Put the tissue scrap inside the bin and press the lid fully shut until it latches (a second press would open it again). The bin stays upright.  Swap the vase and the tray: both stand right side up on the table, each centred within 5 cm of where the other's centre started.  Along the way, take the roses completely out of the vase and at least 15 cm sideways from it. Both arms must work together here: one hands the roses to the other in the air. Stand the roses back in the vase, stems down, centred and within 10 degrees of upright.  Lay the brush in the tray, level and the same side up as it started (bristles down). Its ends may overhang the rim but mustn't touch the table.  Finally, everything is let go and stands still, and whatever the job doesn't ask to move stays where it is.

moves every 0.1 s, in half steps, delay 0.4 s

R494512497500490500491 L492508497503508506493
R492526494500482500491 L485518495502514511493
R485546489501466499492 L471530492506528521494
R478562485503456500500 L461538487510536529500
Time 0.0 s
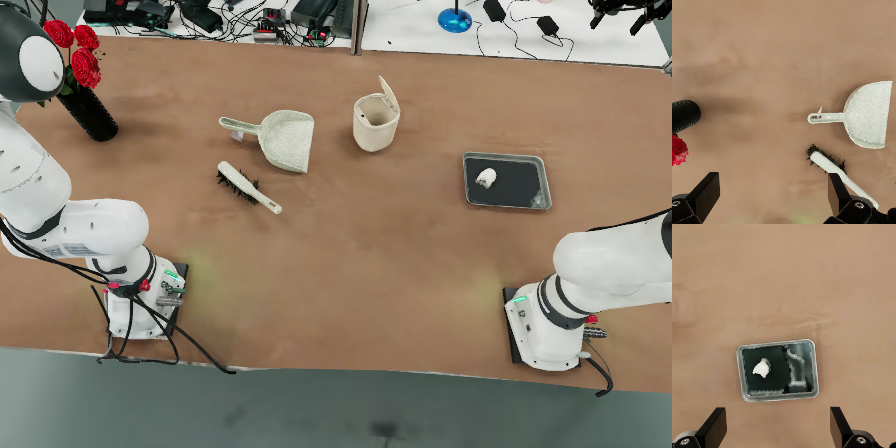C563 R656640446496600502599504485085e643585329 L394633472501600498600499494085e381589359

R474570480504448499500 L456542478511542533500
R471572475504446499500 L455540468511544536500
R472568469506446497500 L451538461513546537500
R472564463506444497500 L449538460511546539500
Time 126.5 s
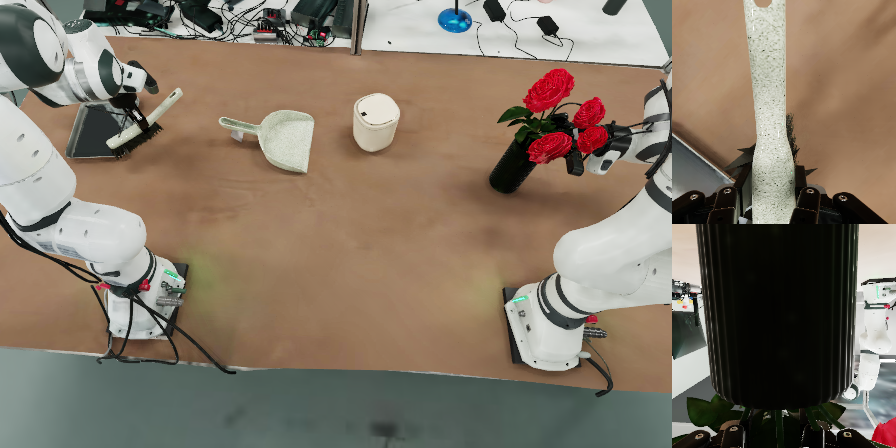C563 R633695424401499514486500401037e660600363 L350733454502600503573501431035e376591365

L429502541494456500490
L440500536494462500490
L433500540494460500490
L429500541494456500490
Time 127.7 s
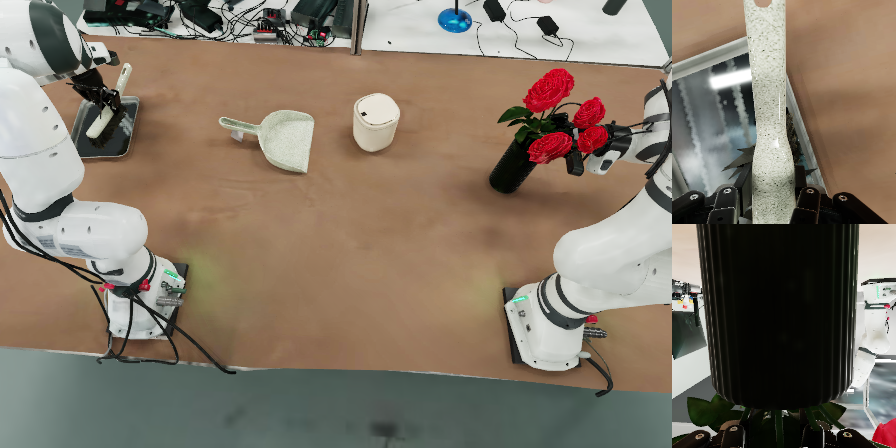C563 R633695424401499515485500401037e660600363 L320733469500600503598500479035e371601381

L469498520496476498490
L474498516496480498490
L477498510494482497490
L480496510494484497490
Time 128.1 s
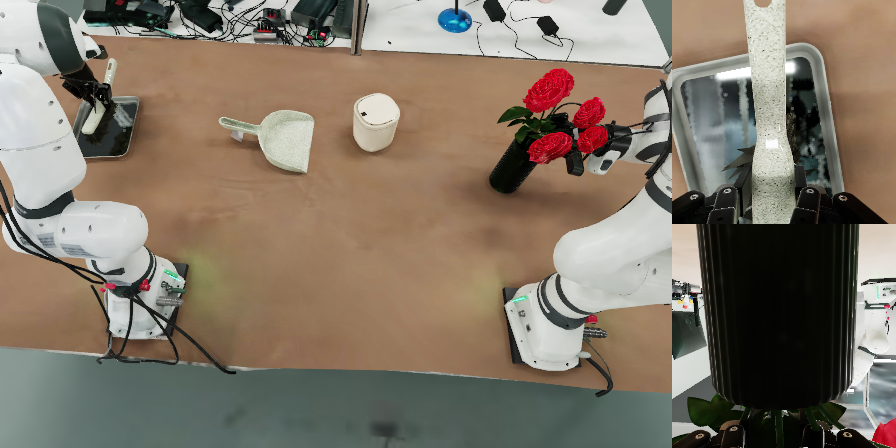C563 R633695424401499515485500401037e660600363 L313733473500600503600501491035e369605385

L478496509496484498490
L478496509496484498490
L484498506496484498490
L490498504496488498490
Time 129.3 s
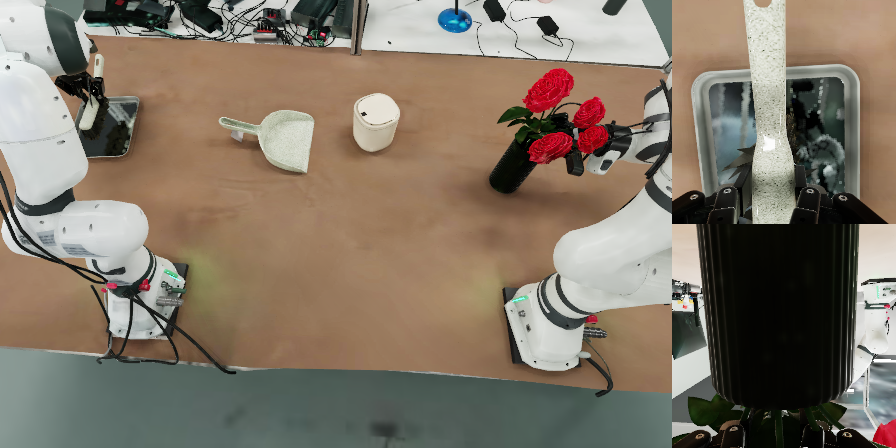C563 R633695424401499515485500401037e660600363 L307734477500600503600500503035e367609389

L497496497496494498490
L497496497496494498490
L497496497496494498490
L499496499497496500490
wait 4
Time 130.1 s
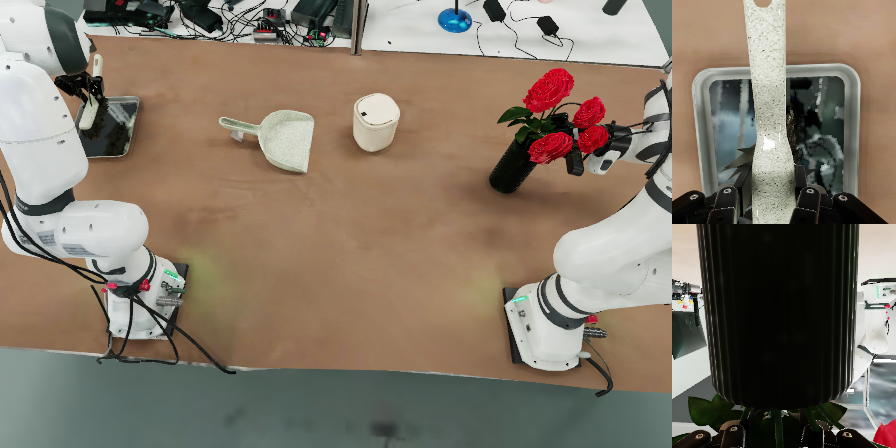C563 R633695424401499515485500401037e660600363 L307733477501600502600499505035e367609389

R500506497 L499522496
R500510497 L499544496
R502516496500500497490 L497556497497498500490
R502522496 L497562500
R502520496 L497556506
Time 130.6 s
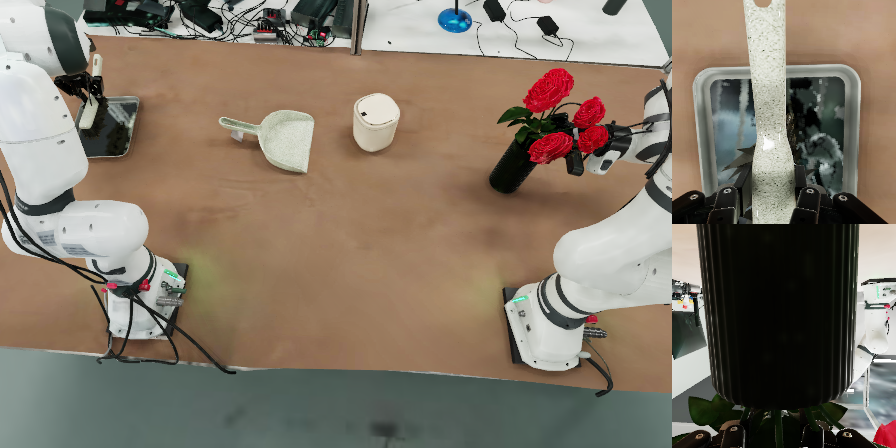C563 R633695424401499515485500401037e660600363 L307734476501600502600499505035e367610390

R502516496 L497546511
R502512496 L498538513
R502510496 L500534511506500500490
R501508499500500500514 L500522511506500500490
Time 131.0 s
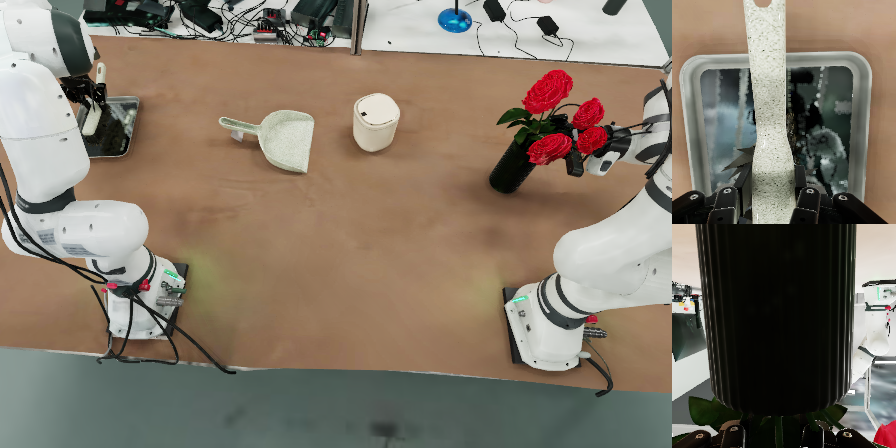C563 R633697424401500515485500401037e660600363 L307742474501600498600499506035e366613393

R501506499 L500514511506502500490
R501504499 L501510510506502500490
R501504499500500500496 L501510510506502500490
R501504499500500500492 L501510510506502500490
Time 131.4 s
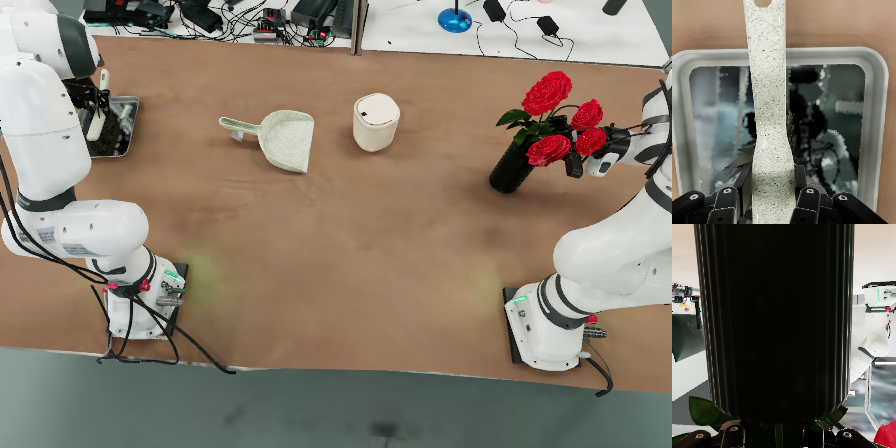C563 R633697424401500515485500401037e660600363 L307746474501600498600499507035e366615394

R501504499500500500493 L501510510506502500490
R501502499500500500506 L501510510506502500525
L501510507506502500525
R501502499500500500507 L503510506504502499525
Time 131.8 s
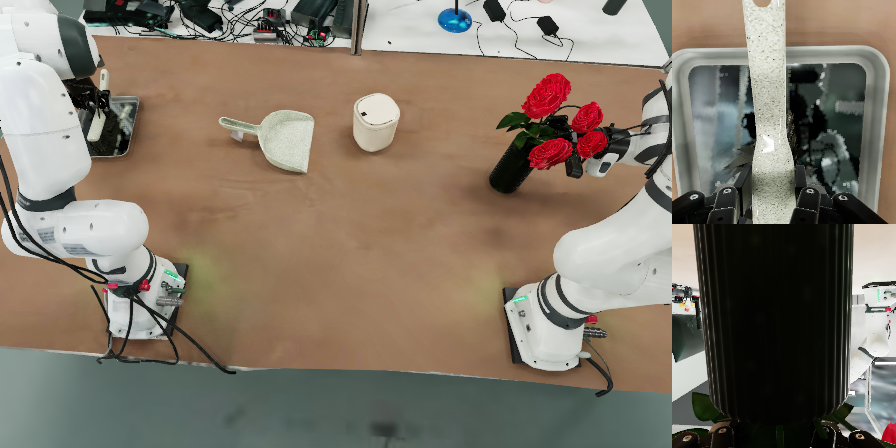C563 R633697424401500515485500401040e660600363 L307746474501600498600499507035e366615395

L501508501503502500517
R501502499500500500516 L501478499501502499505
R501500499500500500512 L500448500
R501500499500500500525 L501416499
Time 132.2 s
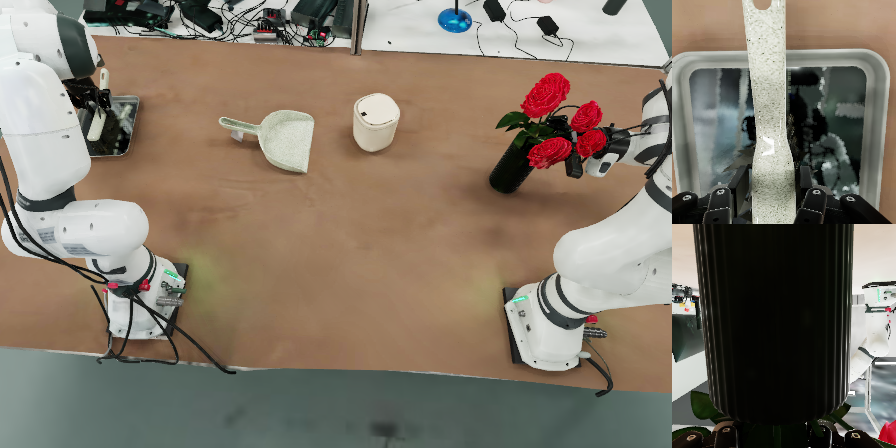C563 R633697424401500515485500401046e660600363 L307747476500600500600500507055e365616395

R501500499500500500514 L503392492
R501500499500500500512 L506378483
R520500495 L507372478
R538500495 L508374473
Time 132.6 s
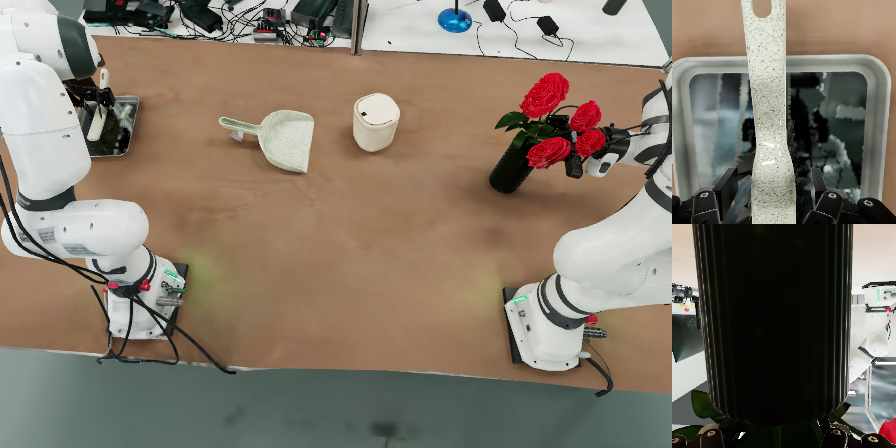C563 R633697424401500515485500401063e660600363 L306745478500600501600500507060e365615394

R551500491 L510382472494502503500
R574502486 L510402472494500503500
R590504480500494500500 L507418472493500504500
R601506477500492500500 L505430471493500504500
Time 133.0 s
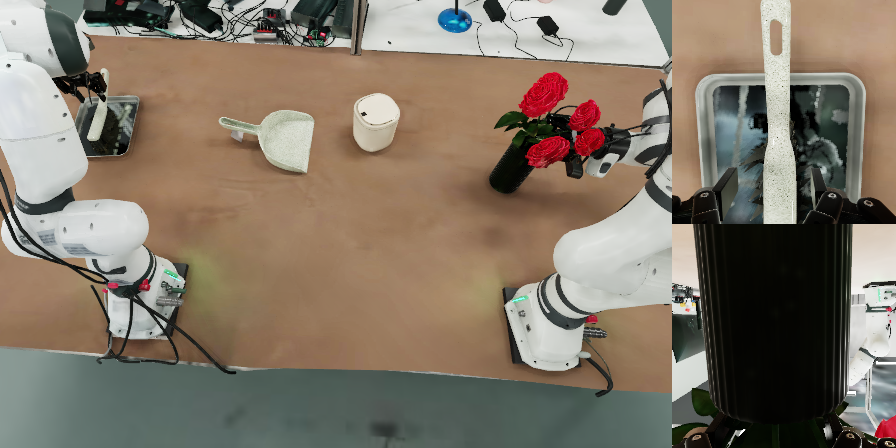C563 R635697424401500516484500401075e661601363 L306730479502600504600498506060e365610389

R606510479500490500500 L504450472493500504500
R606514479500490500500 L503464473493500504500
R606518479499490499500 L503476473493500504500
R576516482499490499500 L503480473493500504500
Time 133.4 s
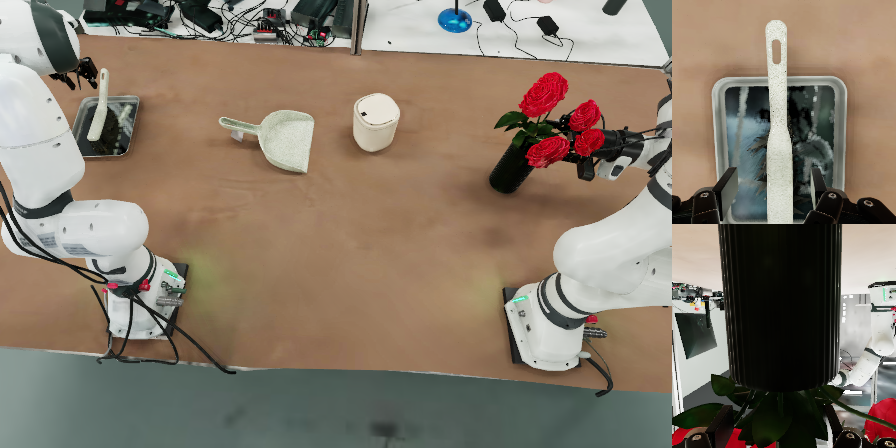C563 R647697422402499519481500402075e666603363 L306718479502600504600497506060e366605385

R572518480499488499500 L503480473493500504500
R564518481499488499500 L503480473493502504500
R564518481499488499500 L503480473493502504500
R562516481499488499500 L503480473493502504500
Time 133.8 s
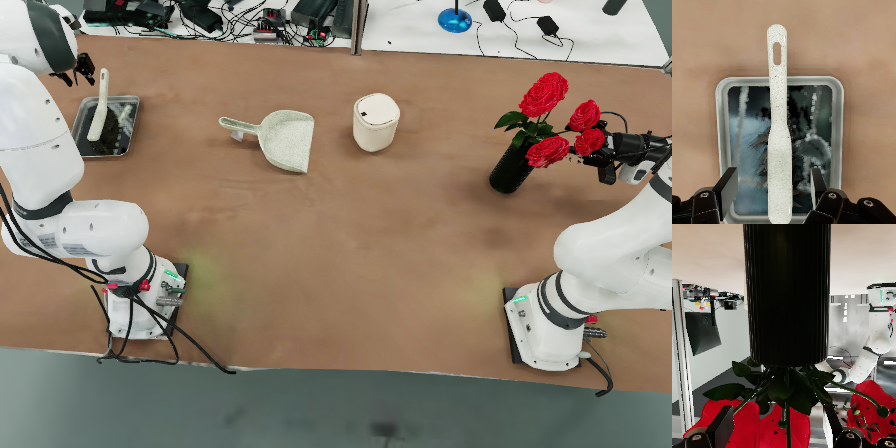C563 R660698421402499520480500402075e671606365 L306716479503600504600497506060e366604384

R553514481499490499500 L504480475493502504500
R546512482499490499500 L504480475493502504500
R536510483499490499500 L504482478496500504500
R530508483499488499500 L504484480
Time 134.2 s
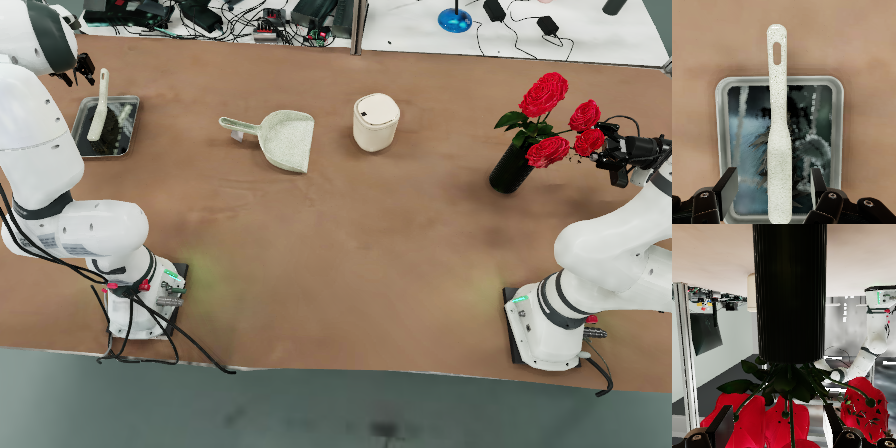C563 R668700420402499520480501402075e676611367 L306716479503600504600497506060e366604384

R528508483499488499500 L504486480
R526508484499488499500 L504486480
R526508484496490498500 L504486480
R526506484496490498500 L504486480
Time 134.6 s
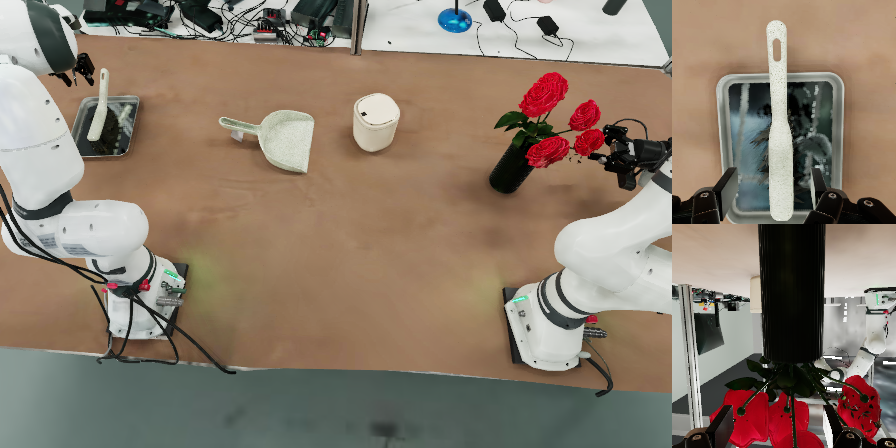C563 R673702419402499520480501402075e679614368 L306716478502600503600498506060e366604384

R520504484496490498500 L505488482
R516502485497490500500 L508492485
R511502485497490500500 L506496489
R506502486496490498500 L503500492
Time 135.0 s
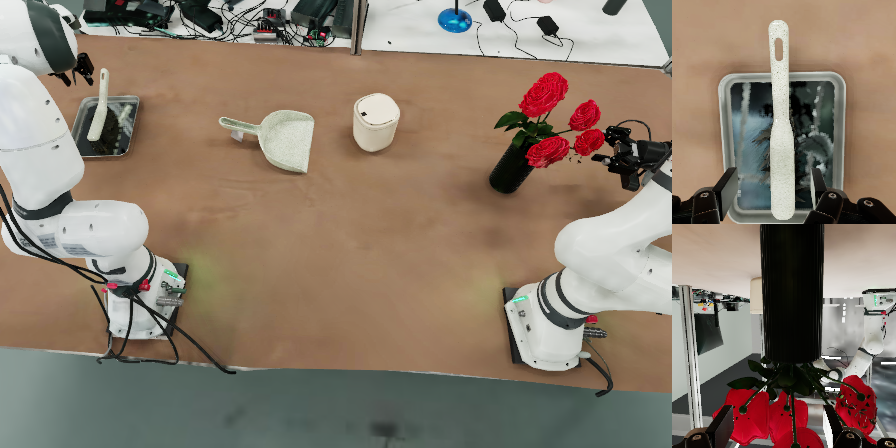C563 R676703419402499519481501402075e681615369 L306715478501600502600499506060e367604383

R506502486497490497500 L502502496
R506500486497490497500
R506500486497490497500
R506500486497490497500
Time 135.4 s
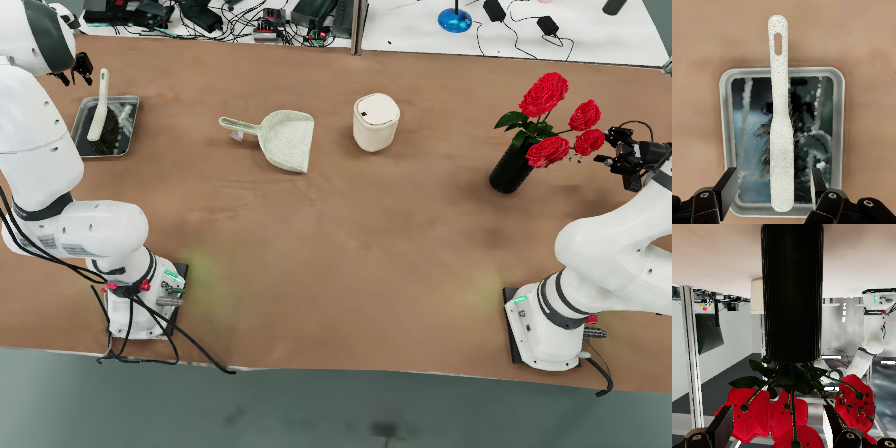C563 R677703418402499519481501402075e681616369 L307714476501600501600499506060e367602382

R506500486497490497500
R506500486497490497500
R505500490499492499500
R503502494
R500504497
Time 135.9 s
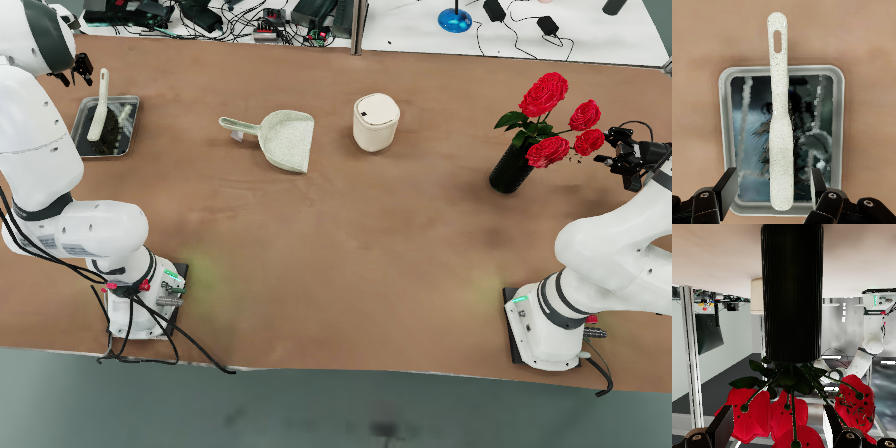C563 R677703418402499519481501402075e682616369 L307714476501600501600499506060e367602382

R497504497
R497504497
hold
hold
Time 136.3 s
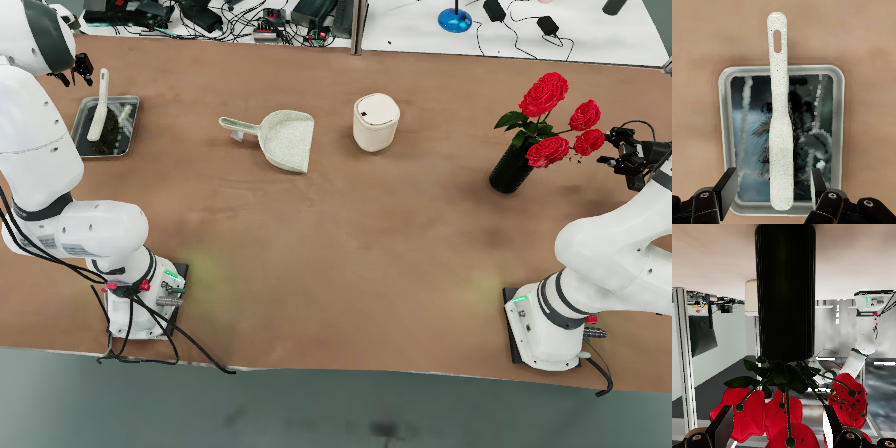C563 R678702417401500516484501401075e682617369 L307714476500600501600499506060e367602382

hold
hold
hold
hold
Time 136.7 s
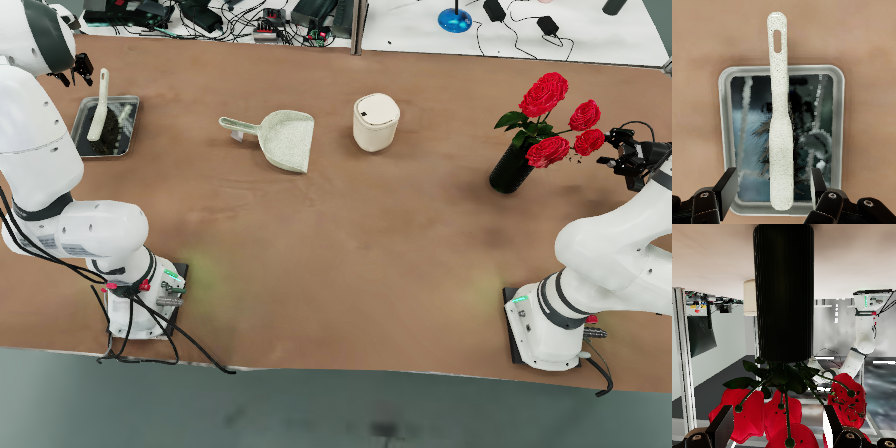C563 R678703417401500516484500401075e682617369 L307714476500600501600499506060e367602382

hold
hold
hold
hold
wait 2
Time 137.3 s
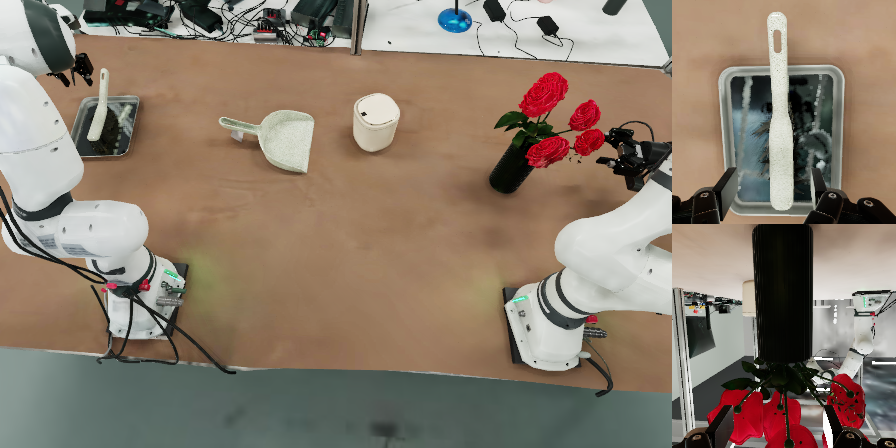C563 R678703417401500515485500401075e681617370 L307714476500600501600499506060e367602382

hold
hold
hold
hold
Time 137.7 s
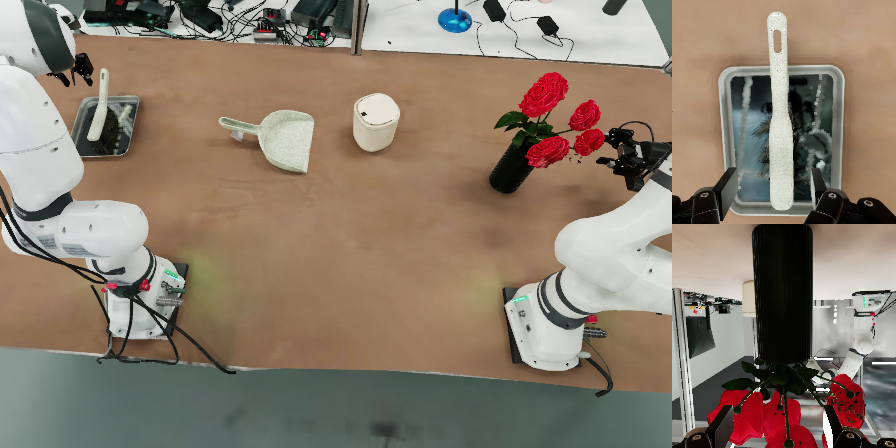C563 R678703417401500515485500401075e681617370 L307714476500600501600499506060e367602382

done
